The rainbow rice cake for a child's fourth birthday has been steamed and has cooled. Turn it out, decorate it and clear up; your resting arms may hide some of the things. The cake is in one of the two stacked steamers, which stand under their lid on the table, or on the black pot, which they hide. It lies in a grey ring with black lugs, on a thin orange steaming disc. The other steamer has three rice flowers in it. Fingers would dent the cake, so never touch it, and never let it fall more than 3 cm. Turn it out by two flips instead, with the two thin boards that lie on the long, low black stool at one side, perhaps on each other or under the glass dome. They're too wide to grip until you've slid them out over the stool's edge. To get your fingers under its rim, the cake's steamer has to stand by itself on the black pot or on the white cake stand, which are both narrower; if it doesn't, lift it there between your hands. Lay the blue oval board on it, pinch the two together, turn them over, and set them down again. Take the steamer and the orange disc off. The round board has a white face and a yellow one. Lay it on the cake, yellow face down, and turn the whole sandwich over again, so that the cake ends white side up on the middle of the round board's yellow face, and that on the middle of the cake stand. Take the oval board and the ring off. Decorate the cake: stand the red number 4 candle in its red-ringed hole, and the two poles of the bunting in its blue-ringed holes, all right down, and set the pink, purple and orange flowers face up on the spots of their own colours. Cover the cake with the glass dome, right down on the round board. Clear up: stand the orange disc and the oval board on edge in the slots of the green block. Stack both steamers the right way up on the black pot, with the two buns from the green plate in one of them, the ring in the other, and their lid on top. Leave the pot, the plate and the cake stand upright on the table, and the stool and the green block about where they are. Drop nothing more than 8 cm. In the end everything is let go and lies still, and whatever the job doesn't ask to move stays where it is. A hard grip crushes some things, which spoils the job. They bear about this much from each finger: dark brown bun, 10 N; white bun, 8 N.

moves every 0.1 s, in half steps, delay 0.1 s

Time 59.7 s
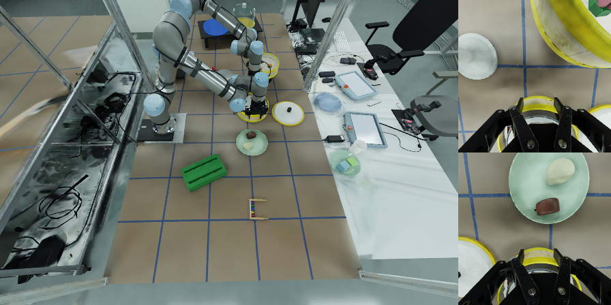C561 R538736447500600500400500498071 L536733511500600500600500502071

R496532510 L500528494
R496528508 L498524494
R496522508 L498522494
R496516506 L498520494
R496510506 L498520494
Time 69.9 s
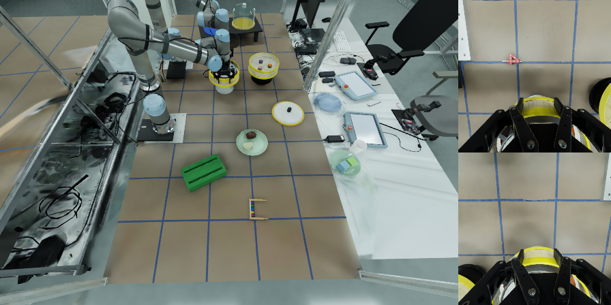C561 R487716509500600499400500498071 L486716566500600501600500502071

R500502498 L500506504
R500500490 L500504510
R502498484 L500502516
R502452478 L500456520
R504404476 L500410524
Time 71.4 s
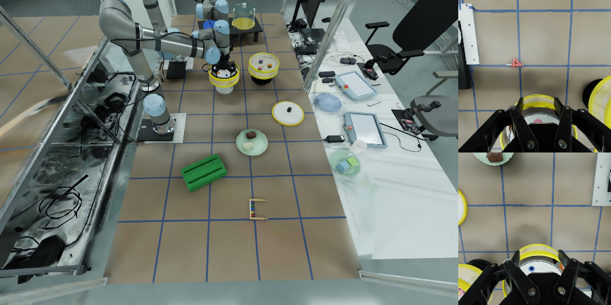C561 R487703506500600500400500498088 L486706570500600501600500502071

R504484498
R504486498
R504486498
R502486498
R502486498
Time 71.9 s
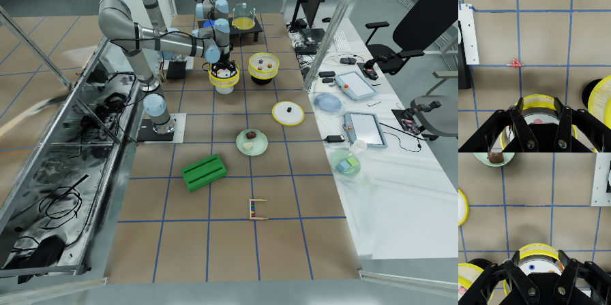C561 R487702506500600500400500498088 L486706570500600500600500502071

R502484498
R502484498
R502484498
R502486498
R502488498
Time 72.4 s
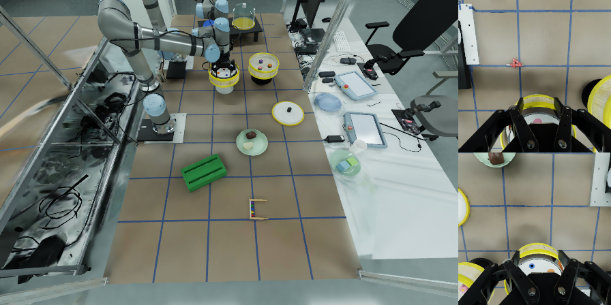C561 R487701505500600500400500498088 L486706570500600500600500502071

R502490498
R504492498
R504494498
R502496498
hold
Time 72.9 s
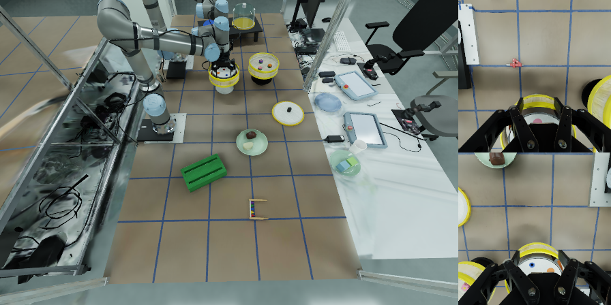C561 R487699505500600500400500498088 L486706570500600500600500502071

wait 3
R496508496502502506500
R484534488506506518500
R464568480512512540500
R438602470522522562500
R412624467535534586500
R394626471551548602500
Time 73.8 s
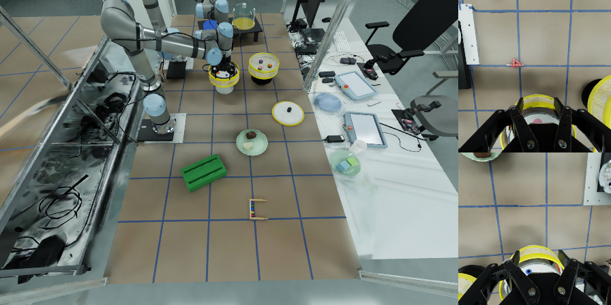C561 R484706503486599505401486502088 L486706570500600500600500502071

R390608481565564614500
R404578495579582620500
R436540506587600619500
R482506510591614615500
R532482504589626605500
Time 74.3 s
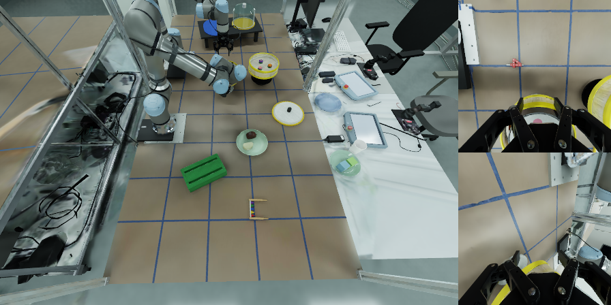C561 R468721500444568547430431517088 L486706570500600500600500502071

R580470488583632596500
R612470467573630586500
R624478451560618574500
R618488441546600560500
R594496447534574544500
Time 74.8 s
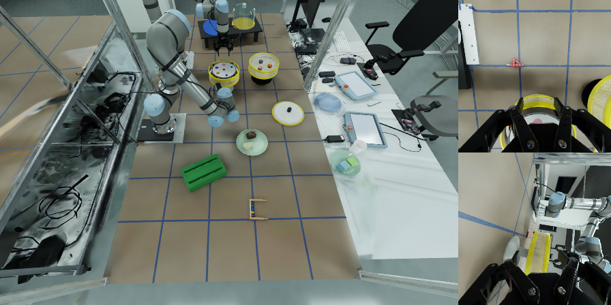C561 R478717498473514595483402509088 L486706570500600500600500502071

R562502462520548530500
R536502476512528518500
R518504488506516510500
R508502494504508504500
R504502498
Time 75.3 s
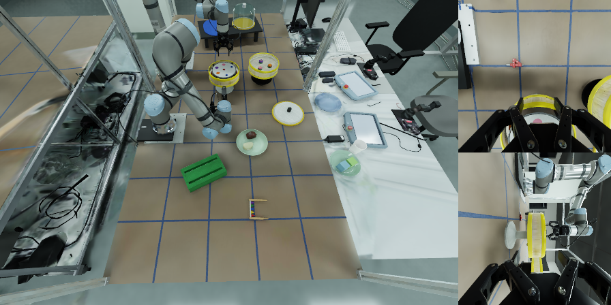C561 R488717493497501600499400501088 L486706570500600500600500502071

hold
hold
L512496508500496500500
L546486534500488500500
L596470577500474500500
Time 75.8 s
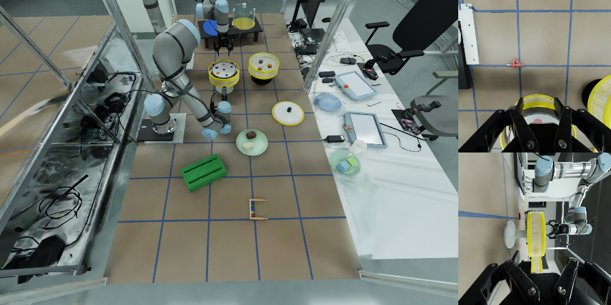C561 R488717492498500600499400500088 L486706570500600500600500502071

L653450637500460500500
L701434707500444500500
L667444681498452500500
L683438741498442500500
L631454687500456500500
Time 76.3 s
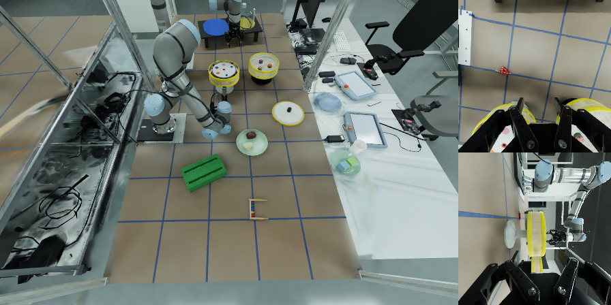C561 R488717492498500600500400500088 L508699590500600500597500522071

L646444759500444500500
L605458703500458500500
L614448785500444500500
L581460726500458500500
L580452806500444500500
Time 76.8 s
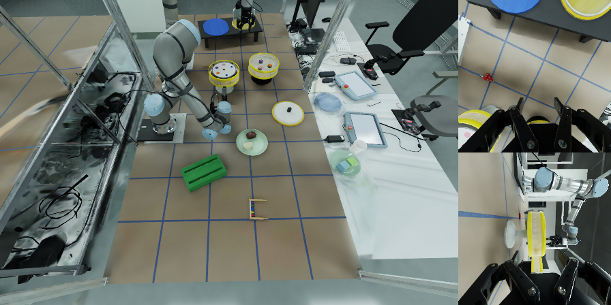C561 R488717492498500600500400500088 L528691624500600500588500547071

L553464740500458500500
L540458812500446500500
L523468740500458500500
L504464800500448500500
L497472728500462498500
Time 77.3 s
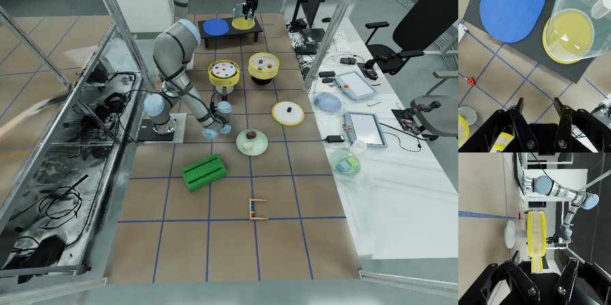C561 R488717492498500600500400500088 L536685665499600500574500567071

L476470772500454498500
L475478704500466498500
L459476728500462500500
L449478718500464500500
L451482688500468500500
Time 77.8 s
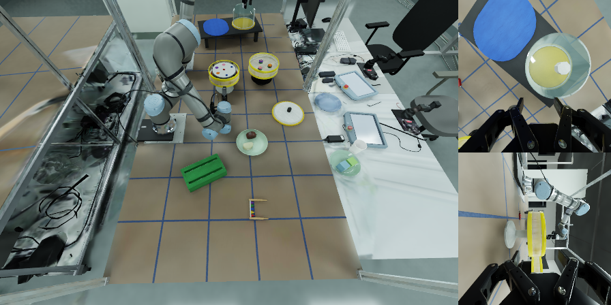C561 R488717492498500600500400500088 L534682700500600500558500581071

L461488636500476500500
L475492584500486500500
L484496546500492500500
L492498524
L496498512
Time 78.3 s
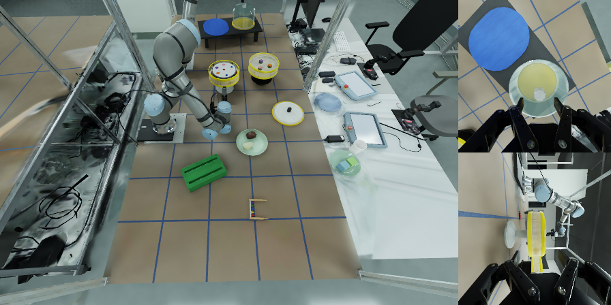C561 R488717492498500600500400500088 L529680719500600500549500587071

L498498508
L498498504
hold
hold
hold
L500512502500500500482
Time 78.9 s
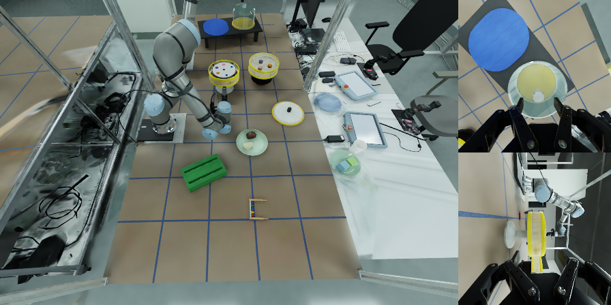C561 R488717492498500600500400500088 L528680720500600500548500588071

L502524500500500500482
L502536500500500500482
L502546498
L502548498
L502550496
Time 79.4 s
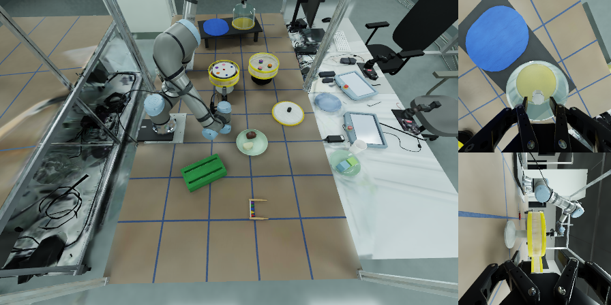C561 R488717492498500600500400500088 L528683721500600500548500588053

L502552496
L502542496
L502530496
L502518496
L502510496500500500460
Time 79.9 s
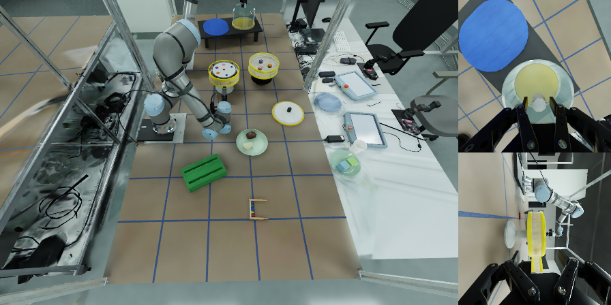C561 R488717492498500600500400500088 L528689721500600500548500588053

L502506498500500500460
L502504498500500500460
hold
L502502498500500500463
L500502498500500500469
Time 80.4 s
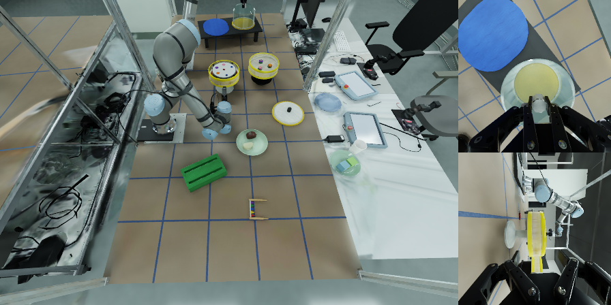C561 R488717492498500600500400500088 L529690720500600500548500588031

L500502498500500500469
L500502498500500500469
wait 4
L500472498
L500442498
L510418464
L522400432
L529392398
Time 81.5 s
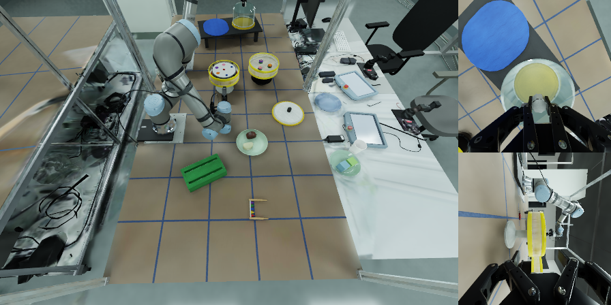C561 R488717492498500600500400500088 L529686719500600500548500588031

L535392376
L537392366
L539392360
L539392358
L529416392
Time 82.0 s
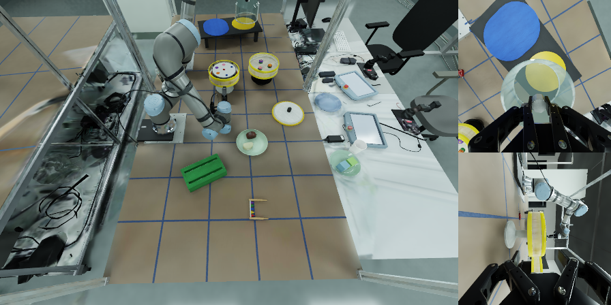C561 R488717492498500600500400500088 L534671701500600500548500588031

L529416392
L529414388
L533408378
L525424402
L518444430
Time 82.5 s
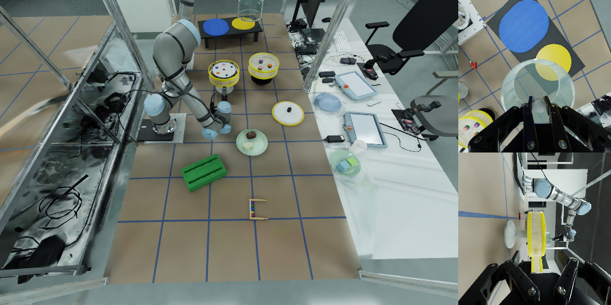C561 R488717492498500600500400500088 L539659684500600500548500588031

L510464460
L504478480
L502488492
L500494500
L498498504
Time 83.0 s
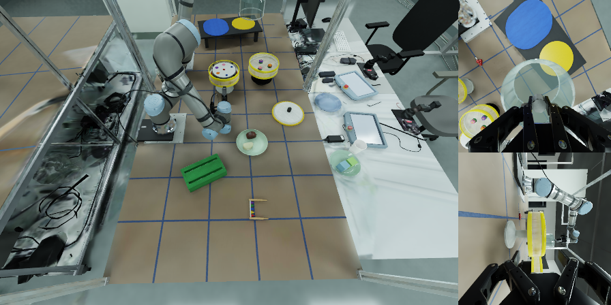C561 R488717492498500600500400500088 L541653676500600500548500588031

L498500506
L498500506
L498500508
L498500508
L498502508
L498502508
L498502508
L498502508
L498502508
L498502508
L498502508
L498502506
L498502506
hold
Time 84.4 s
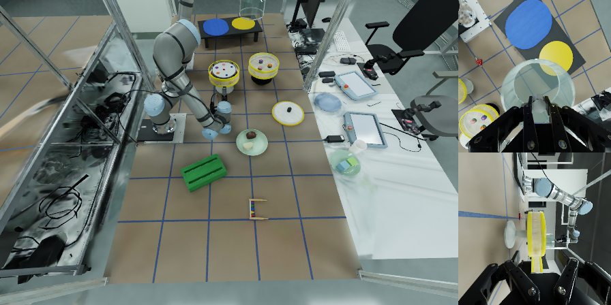C561 R488717492498500600500400500088 L541653677500600500548500588031

hold
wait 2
L510516488500506500490
L534560456500518500490
L565626410500536500490
L589698351500556500490
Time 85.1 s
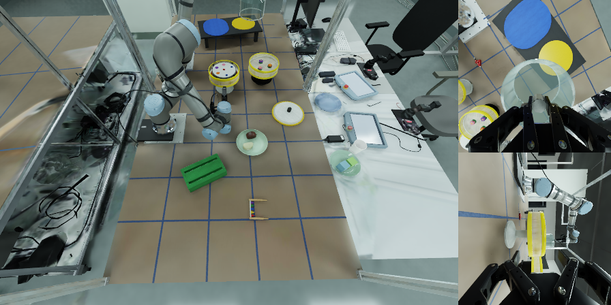C561 R488717492498500600500400500088 L542655676500600500550499586031

L577678368498548502490
L573718328498560502490
L549664366498544502490
L541698330500554500490
L525650370500542500490
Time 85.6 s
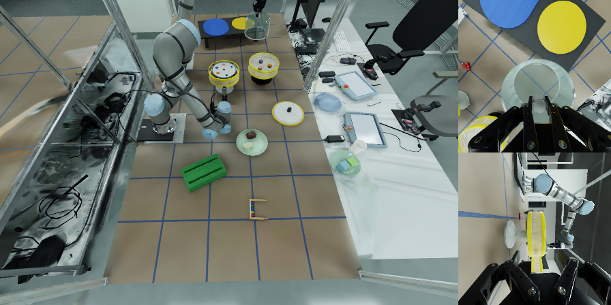C561 R488717492498500600500400500088 L554682655500600500571500570031

L515676342500548500490
L503676338500550500490
L495656354500544500490
L493616390500532500490
L494574430500520502490
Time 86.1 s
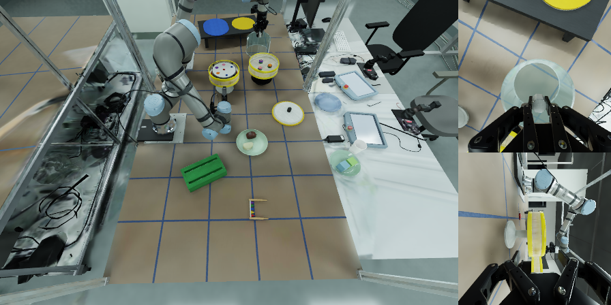C561 R488717492498500600500400500088 L556707633500600500586500551031

L496542462500510502490
L498522480
L498512490
L498508494
L498506494
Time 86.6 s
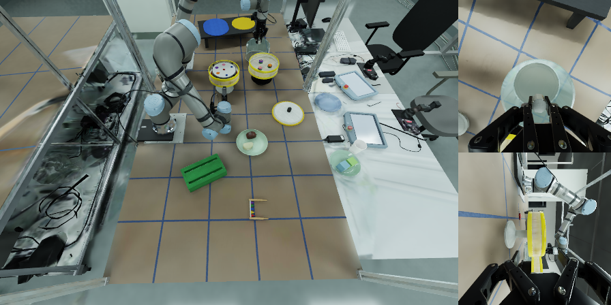C561 R488717492498500600500400500088 L555714627500600500589500546031

L500504496
L500504496
L500504496
L500504496
L500504496
L500504496
L500504496
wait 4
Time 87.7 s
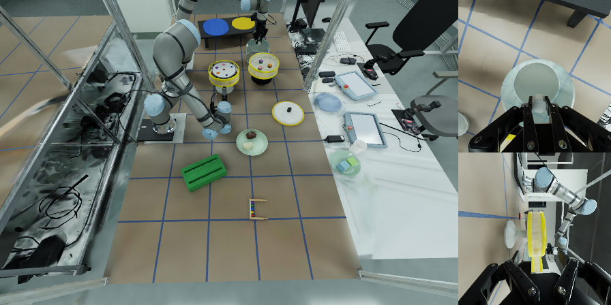C561 R488717492498500600500400500088 L555714626500600500589500545031

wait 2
L500510502
L500522502
L500524502
L500524502
L500522502
L500514502
L500510502
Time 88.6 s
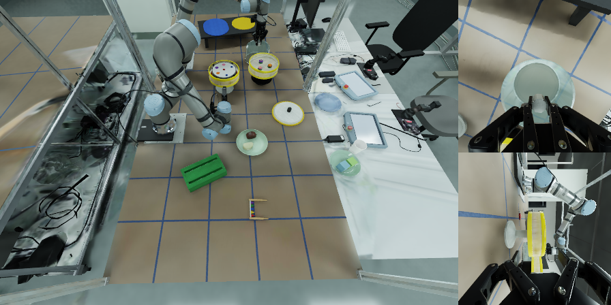C561 R488717492498500600500400500088 L555718626500600500589500545031

L500506502500500500526
L500504502500500500526
L500502502500500500526
L498502502500500500526
L498500502500500500519
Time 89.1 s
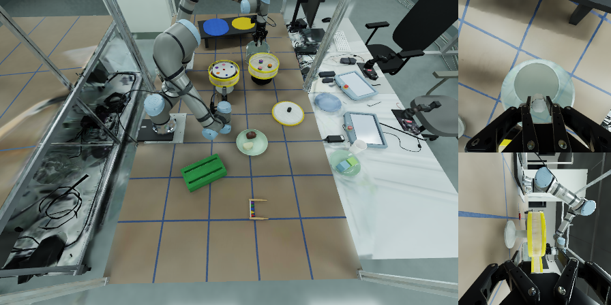C561 R488717492498500600500400500088 L556718626500600500589500545047

hold
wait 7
L500466498
L500432498
L490408534500500500531
L480394570500500500531
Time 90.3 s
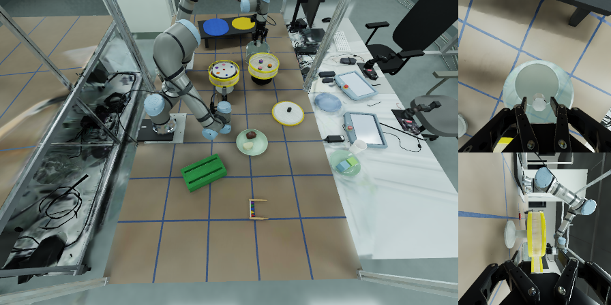C561 R488717492498500600500400500088 L555715626500600500589500545057

L480418570500500500531
L484444556500500500530
L490468534500500500516
L496482516
L500490508
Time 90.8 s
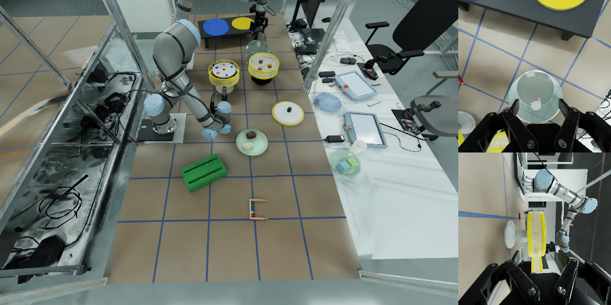C561 R488717492498500600500400500088 L553704634499600500589500545088

L500496502
hold
hold
hold
hold
L502502498
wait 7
L500502508500496500500
L498508536500482498500
L492516578502460498500
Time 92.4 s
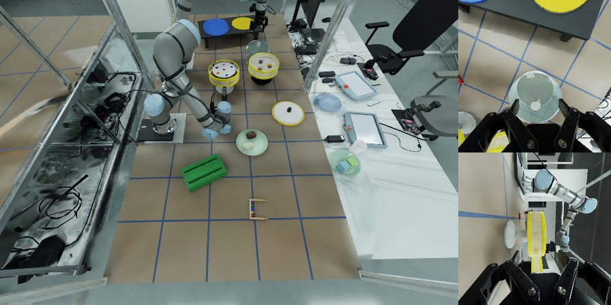C561 R488717492498500600500400500088 L553704635500600500589500546088

L485528628504436498500
L473540672504412498500
L459548710506392498500
L445554736506378498500
L430556748508368498500
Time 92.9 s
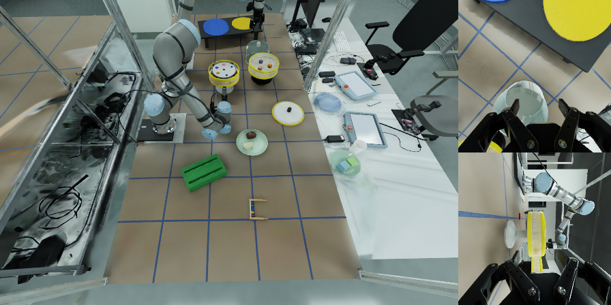C561 R488717492498500600500400500088 L551708655501600502568498574088

L441544692506398498500
L431544688506398498500
L425542678506402498500
L419540674506402498500
L421536658506410498500
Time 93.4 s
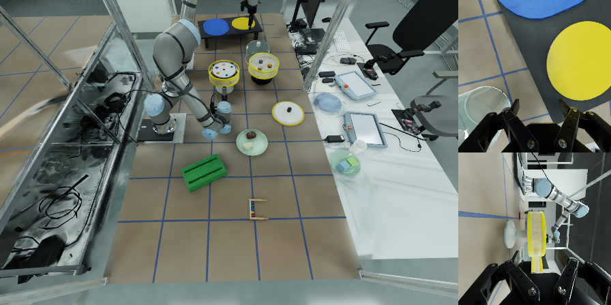C561 R488717492498500600500400500088 L541715686500600506516494599088

L435530622504430498500
L454520582504454498500
L470512548502472500500
L484508526502486500500
L490504514500494500500
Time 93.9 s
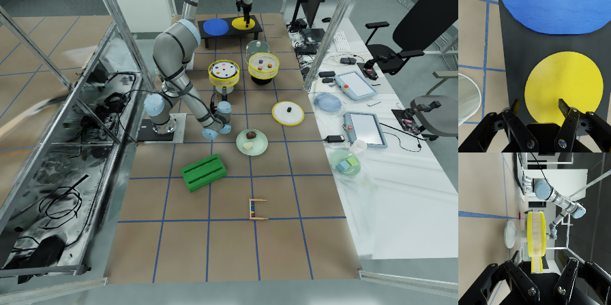C561 R488717492498500600500400500088 L533718703499600508483492598088

L494504508
L494502504
L496502502
L496502502
L496502502
L496502502
L496502502
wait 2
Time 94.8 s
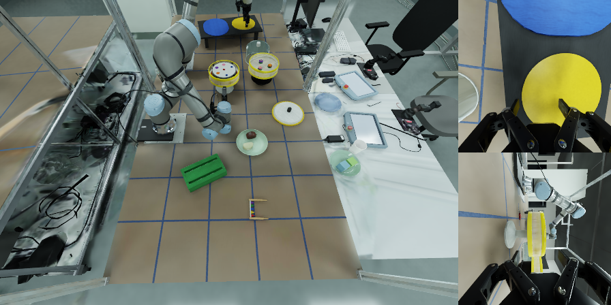C561 R488717492498500600500400500088 L532719704499600508481492598088

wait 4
L502508496
L504520492
L504532488
L506538486
L504536488
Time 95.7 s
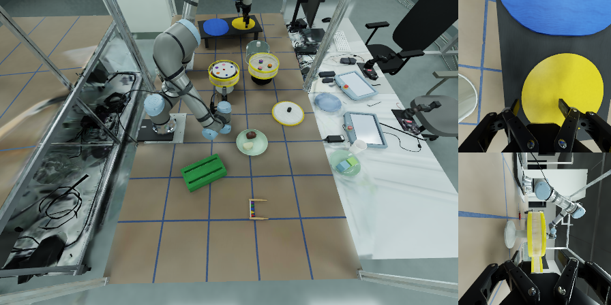C561 R488717492498500600500400500088 L532721704499600508481492598088

L504530492
L500522500
L500514508
L496508520
L494506530
